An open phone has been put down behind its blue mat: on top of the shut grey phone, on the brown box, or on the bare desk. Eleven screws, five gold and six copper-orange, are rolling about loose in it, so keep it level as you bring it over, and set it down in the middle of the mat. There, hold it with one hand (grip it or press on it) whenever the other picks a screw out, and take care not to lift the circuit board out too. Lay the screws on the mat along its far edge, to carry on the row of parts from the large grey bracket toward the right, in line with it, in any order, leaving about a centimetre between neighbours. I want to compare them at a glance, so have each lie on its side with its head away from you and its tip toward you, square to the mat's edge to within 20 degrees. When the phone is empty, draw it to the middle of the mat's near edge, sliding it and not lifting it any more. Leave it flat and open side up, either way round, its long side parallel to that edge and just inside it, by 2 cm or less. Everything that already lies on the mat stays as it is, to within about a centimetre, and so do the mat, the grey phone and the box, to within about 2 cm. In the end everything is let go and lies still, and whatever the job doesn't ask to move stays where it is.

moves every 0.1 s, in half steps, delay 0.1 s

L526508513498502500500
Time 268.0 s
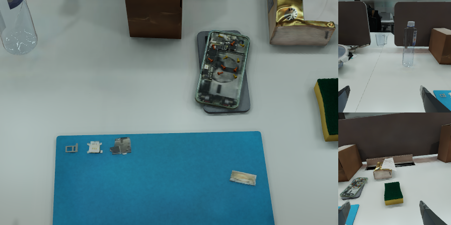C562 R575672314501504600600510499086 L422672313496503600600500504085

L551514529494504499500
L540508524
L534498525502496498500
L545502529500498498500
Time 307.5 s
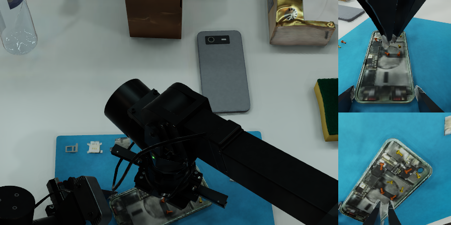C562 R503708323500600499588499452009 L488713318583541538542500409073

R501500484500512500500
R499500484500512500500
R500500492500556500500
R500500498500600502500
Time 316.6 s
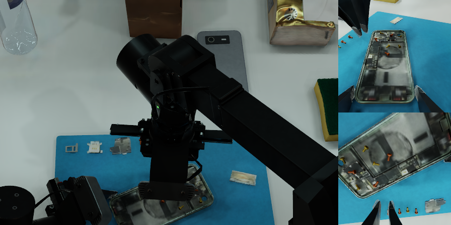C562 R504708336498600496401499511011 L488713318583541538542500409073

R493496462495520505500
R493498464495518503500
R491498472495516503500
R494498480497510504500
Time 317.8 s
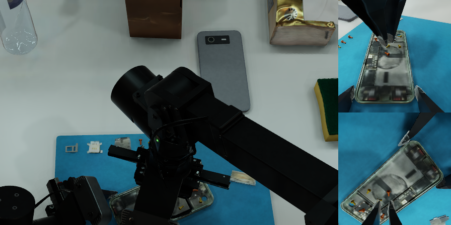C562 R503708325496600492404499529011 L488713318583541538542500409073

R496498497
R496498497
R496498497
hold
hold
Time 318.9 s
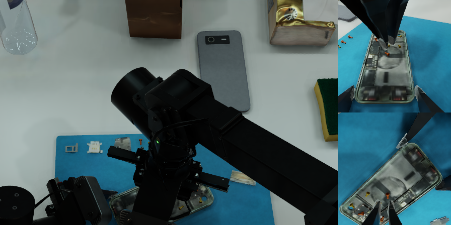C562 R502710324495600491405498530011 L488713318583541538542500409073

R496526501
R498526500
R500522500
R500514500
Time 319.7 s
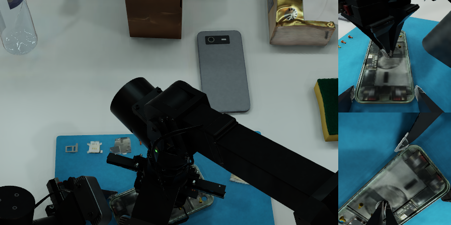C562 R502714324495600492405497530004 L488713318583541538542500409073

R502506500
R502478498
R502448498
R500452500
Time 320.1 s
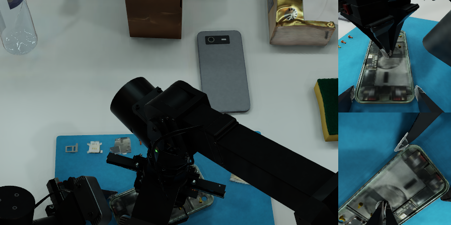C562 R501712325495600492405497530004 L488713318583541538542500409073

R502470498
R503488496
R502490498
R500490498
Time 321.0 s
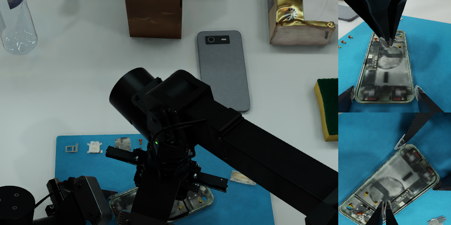C562 R502708324495600492405497530004 L488713318583541538542500409073

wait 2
R504500519500518498497
R509500536501534494497
R517504546504544493497
R524510545502548490497
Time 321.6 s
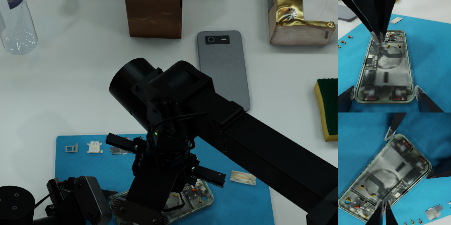C562 R502707329494600494410497543004 L488713318583541538542500409073

R521508547502548492497
R519508547502548492497
R521508547504548493497
R522508545504550493497
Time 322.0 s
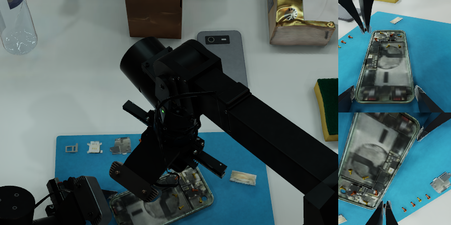C562 R505707338496600498425499567004 L488713318583541538542500409073

R521508547503550495497
R521508547503550495497
R515508529501580496497
R510508510498610498497
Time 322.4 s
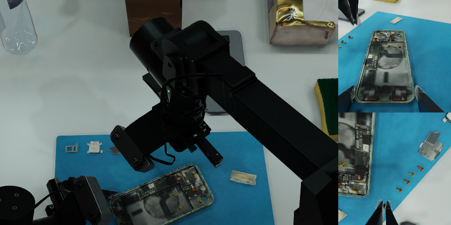C562 R508707346499600501452499588004 L488713318583541538542500409073

R504508501496630499497
R502508500496636499497
R502508500496638499497
R502508500498638500497
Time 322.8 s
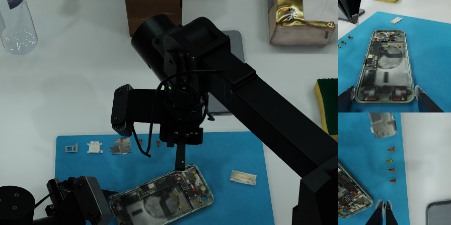C562 R508707346499600499529501596004 L488713318583541538542500409073

R502508502498638500497
R501508504498638500497
R502508502498638500497
R504508503498638500497
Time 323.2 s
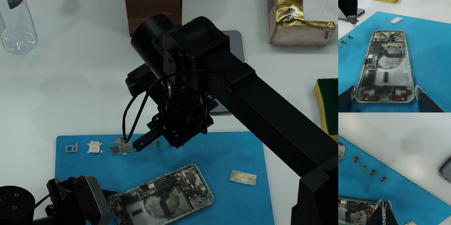C562 R508707346499600499590501543004 L488713318583541538542500409073

R502518509500590500497
R503528517500544500497
R502530519500514498497
R502528519500506498497
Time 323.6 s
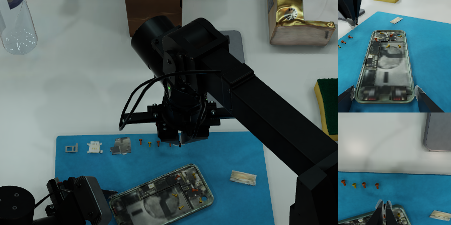C562 R508710347500600498600500506004 L488713318583541538542500409073

R502522521
R502522521
R503522517
R504520511
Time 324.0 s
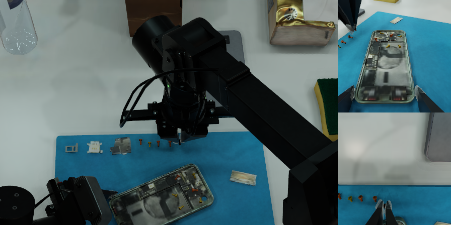C562 R508712349500600498600500505004 L488713318583541538542500409073

R502516509
R503512507
R503510505502502498514
R503510505502502498506
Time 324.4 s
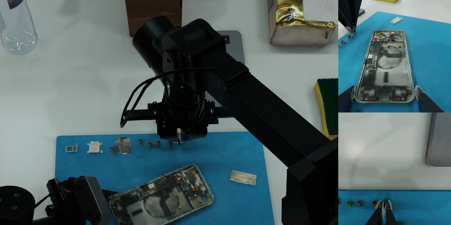C562 R508713349500600499600501505006 L488713318583541538542500409073

R503496505
R503480507
R504470493502492498500
R504468478500482498500
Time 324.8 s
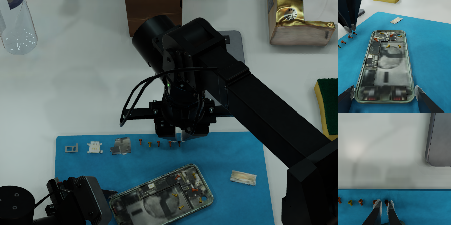C562 R508711349499600499600501506009 L488713318583541538542500409073

R501476465500470498500
R498486459502462498500
R496496456502458498500
R494500460504458499500
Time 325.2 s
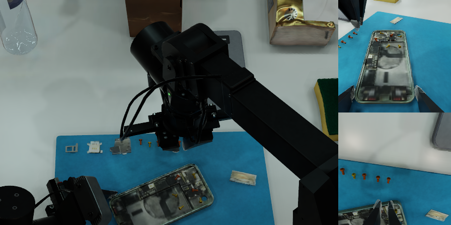C562 R508708341500600498596500526009 L488713318583541538542500409073

R495500462504460501500
R495500464504460501500
R496498481504474501500
R495500483502476500500
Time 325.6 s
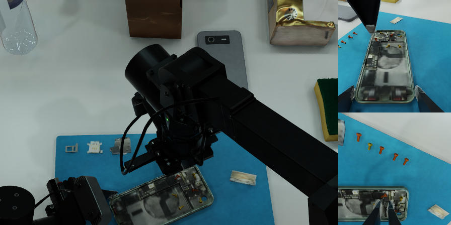C562 R507708334500600498588501547009 L488713318583541538542500409073

R498502479502476500500
R499502475502476498500
R497500485504482501500
R498500491504486501500
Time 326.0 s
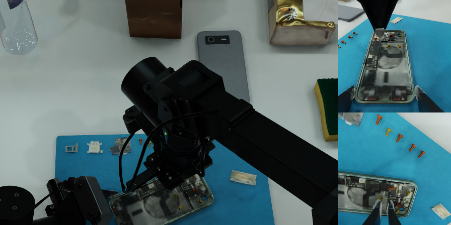C562 R507708330500600498581501559009 L488713318583541538542500409073

R500500492502488500500
R498500487502486498500
R499500485502484498500
R498500487502484500500
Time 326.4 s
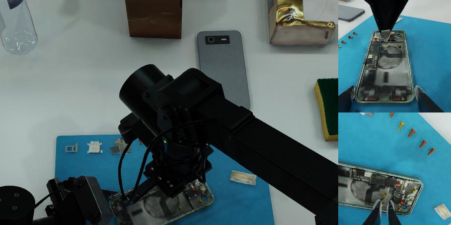C562 R507708327500600498576501565009 L488713318583541538542500409073

R499500494502490500500
R500500500502448500500
R500502500504404499500
R500502500502422498500
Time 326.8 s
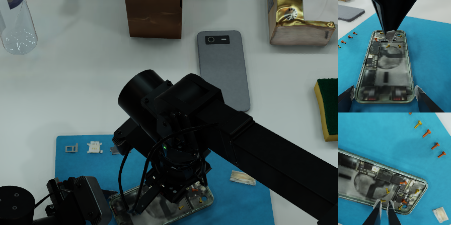C562 R507708326500600499554501584009 L488713318583541538542500409073

R498500502502462498500
R500500502502490500500
hold
hold
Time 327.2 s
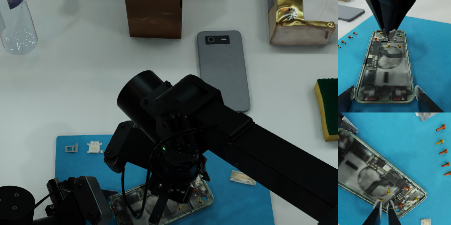C562 R506708326500600499540501592009 L488713318583541538542500409073

hold
hold
R501518504
R501536506
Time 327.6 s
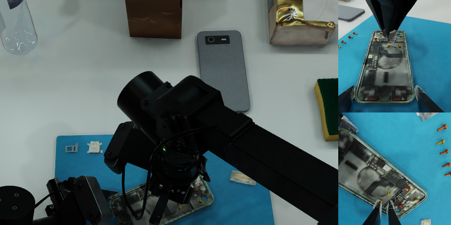C562 R506709326500600500540500592009 L488713318583541538542500409073

R501540506
R501538504
R502522502
R500512502
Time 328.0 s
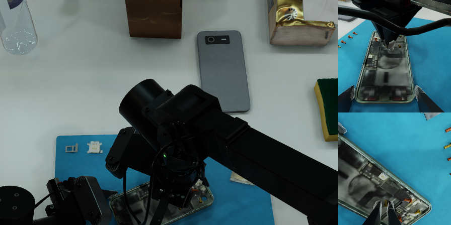C562 R506714327500600500539500592009 L488713318583541538542500409073

R502506500498500498491
R502506500498500498491
R502506500
R502506498
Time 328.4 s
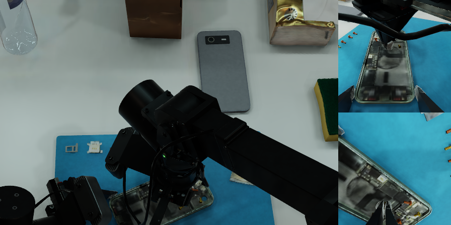C562 R506714327500600500539500592003 L488713318583541538542500409073

R502506498
R502476498
R502448498
R502454498
R502474498
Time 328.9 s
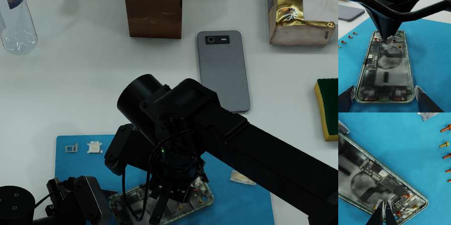C562 R506709327501600499539500592003 L488713318583541538542500409073

R500492498
R500494500
R500494500
R498494500
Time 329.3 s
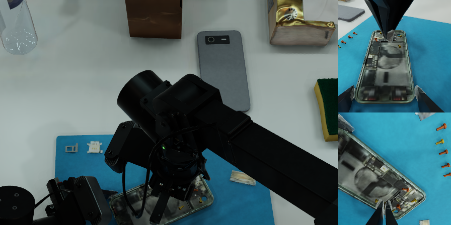C562 R507708327501600499539500592003 L488713318583541538542500409073

R500496500
hold
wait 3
R502500513500486500497
R505500525502472500497
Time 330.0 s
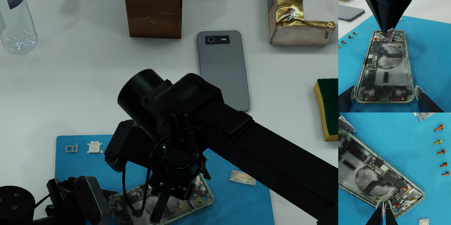C562 R507707327500600500537500593003 L488713318583541538542500409073

R508502532500462500497
R512508531498458498497
R512508531498456498497
R510506531498456498497
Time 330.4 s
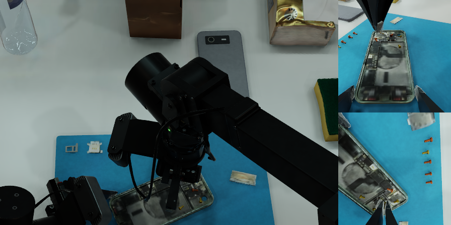C562 R508707334500600501515499599004 L488713318583541538542500409073

R510506531498456498497
R511506529498456498497
R511506529498456498497
R511506529498456498497
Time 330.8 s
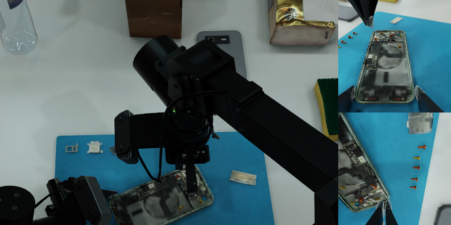C562 R510707340500600501489499599004 L488713318583541538542500409073

R511508529498456498497
R511508529498456498497
R507508518498422498497
R503506505499390496497
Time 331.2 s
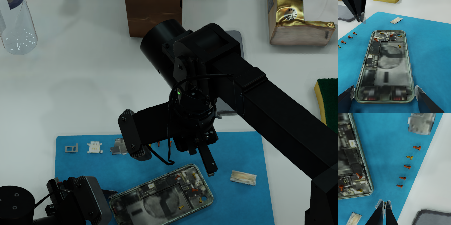C562 R512707345500600501459499591004 L488713318583541538542500409073

R501506496501370496497
R501506496501364496497
R498506498500362498497
R498500500500362498497
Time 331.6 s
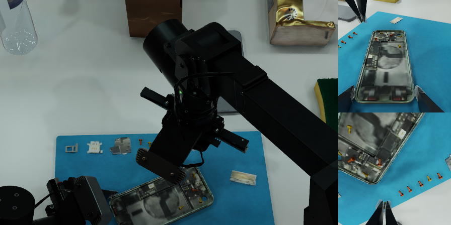C562 R512708345500600500406500534004 L488713318583541538542500409073

R497510505500410498497
R498520512500458500497
R500528512498488500497
R502528513
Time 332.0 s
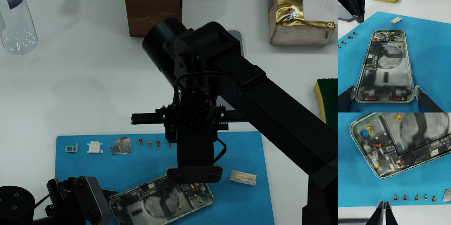C562 R512710346500600501400500496004 L488713318583541538542500409073

R499522514
R499522516
R498522508
R500520502
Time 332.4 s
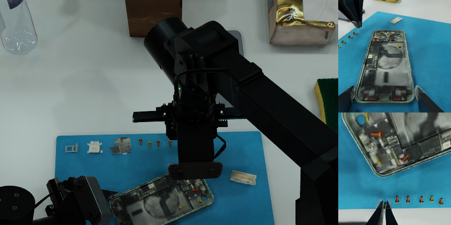C562 R512713349500600500400500496004 L488713318583541538542500409073

R500514500
R500512498
R501510496498500500514
R501510496498500500507
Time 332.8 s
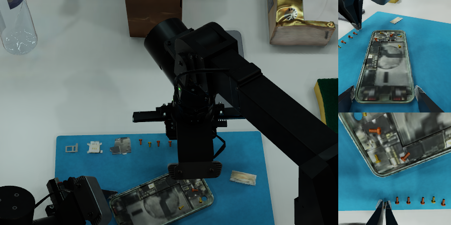C562 R512713349499600501400500496005 L488713318583541538542500409073

R501496496
R500480498
R497472493500512500500
R499470485498524500500
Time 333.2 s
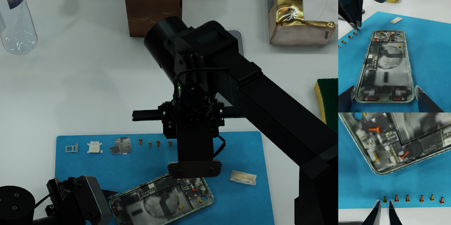C562 R512712349499600501400499497010 L488713318583541538542500409073

R494476478498534500500
R492480476500540502500
R491488474500544502500
R491490474500544502500
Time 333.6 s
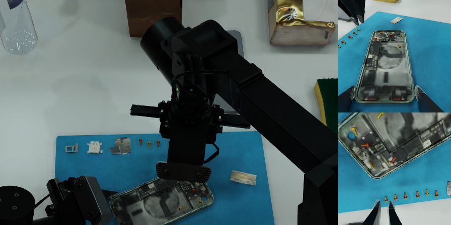C562 R511709345500600499402500519010 L488713318583541538542500409073

R491492476500544502500
R491492476500544502500
R491494476502546502500
R489494473502546502500
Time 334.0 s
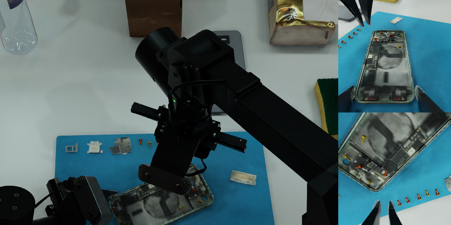C562 R510708340500600499412501547010 L488713318583541538542500409073

R491494484502530502500
R492494488502526502500
R494496487500526500500
R493494484500528500500
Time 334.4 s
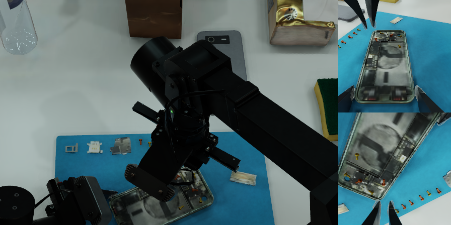C562 R509708338500600500420500560010 L488713318583541538542500409073

R493496482500528502500
R495494483500528502500
R493494484502528502500
R494496489502520500500
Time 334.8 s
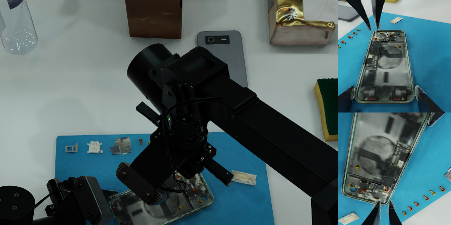C562 R508707335501600499430501572010 L488713318583541538542500409073

R495496495502512500500
R498496500
hold
hold
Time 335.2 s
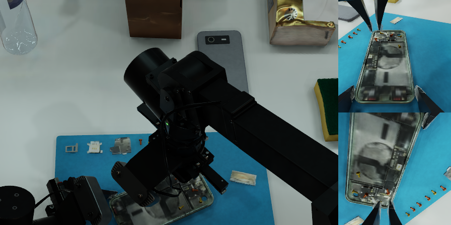C562 R508707334501600500434501575010 L488713318583541538542500409073

hold
hold
hold
hold
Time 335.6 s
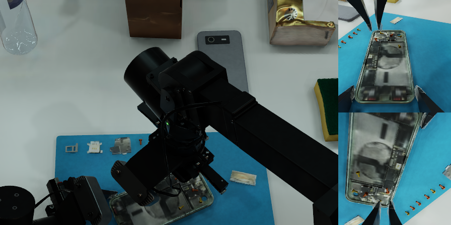C562 R508707334500600500434500575010 L488713318583541538542500409073

hold
R498520500
R498538500
R500532500
R500526502
R500526502
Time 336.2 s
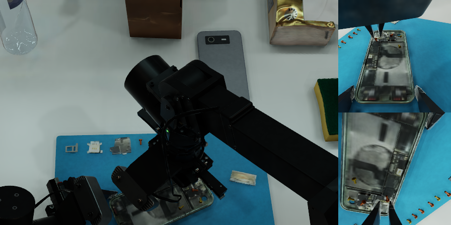C562 R508711334500600501434499575010 L488713318583541538542500409073

R500522500
R500514500
R500508500498500500489
R502508500498500500489
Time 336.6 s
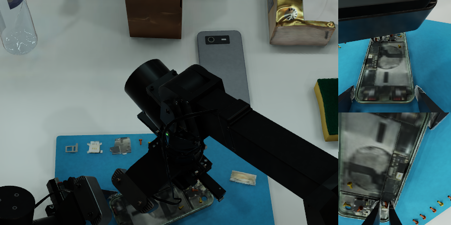C562 R508713334500600501434499575004 L488713318583541538542500409073

R500506500
R500506500
R502506500
R502478498
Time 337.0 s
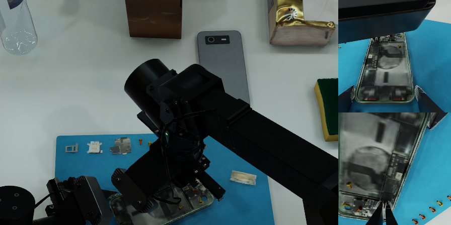C562 R507713334500600501434499575004 L488713318583541538542500409073

R502450498
R502454498
R502474498
R502490498
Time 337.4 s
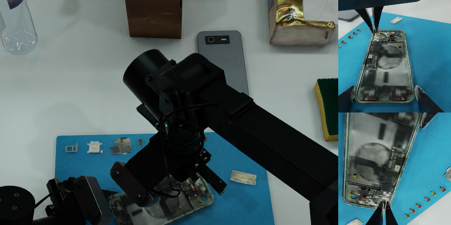C562 R508708334501600500434500575004 L488713318583541538542500409073

R500492498
R500490500
R500492500
R500492500
R500494500
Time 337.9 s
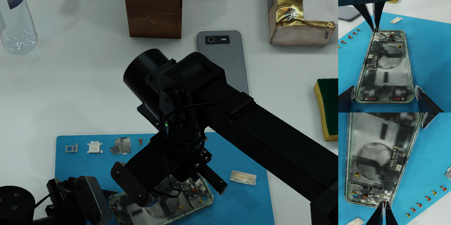C562 R508707334501600500434500575004 L488713318583541538542500409073

R500496500
hold
hold
R507500507500484500497
R511500516500468500497
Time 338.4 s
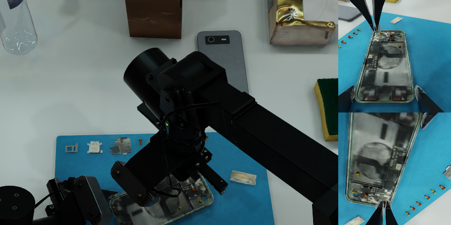C562 R508707334500600500432500574004 L488713318583541538542500409073

R514502521500458498497
R516506522500454498497
R517512520498454498497
R515510519498452498497
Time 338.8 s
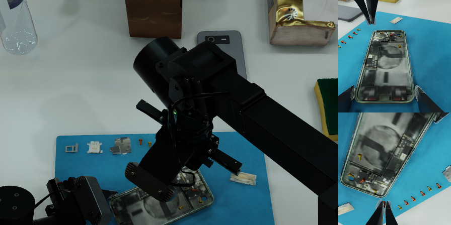C562 R511706338500600501416499554004 L488713318583541538542500409073

R514510521500452498497
R515512519500452498497
R515514519498454498497
R514514521498454498497
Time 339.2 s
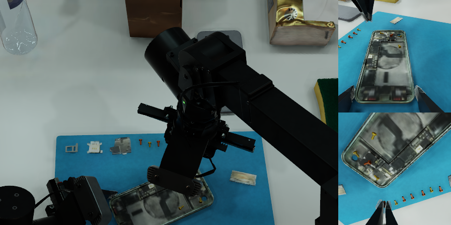C562 R513707343499600501404499529004 L488713318583541538542500409073

R512516521498452498497
R511518518498452498497
R507524518498462498497
R505528517498470500497
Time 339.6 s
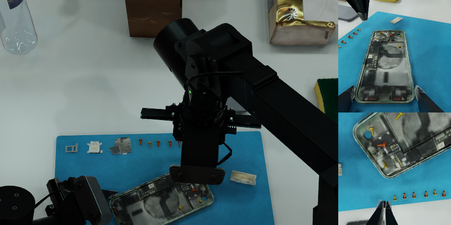C562 R515709347499600501400499503004 L488713318583541538542500409073

R503528517498482500497
R501524516498492500497
R498522510
R499520504
